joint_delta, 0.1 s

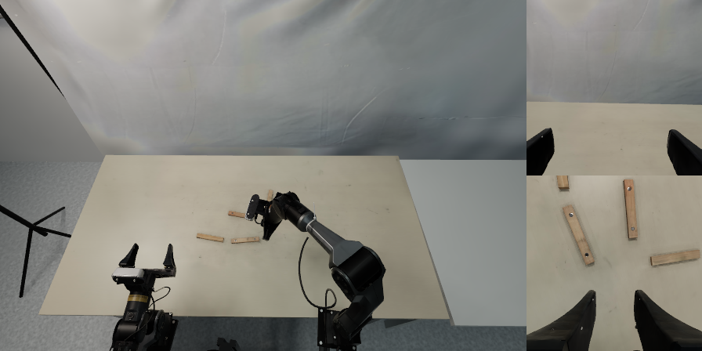R joints 35 98 -73 4 50 -41, 315 -56 155, 23 24 -94, 94 -31 15, 36. L joints -3 0 0 3 5 -4, 186 290 236, 100 -3 -2, -3 -100 1, 100. Camera -99 -50 1043, 56 1 -83, 0 -100 -1

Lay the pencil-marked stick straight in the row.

R555650386507552433499
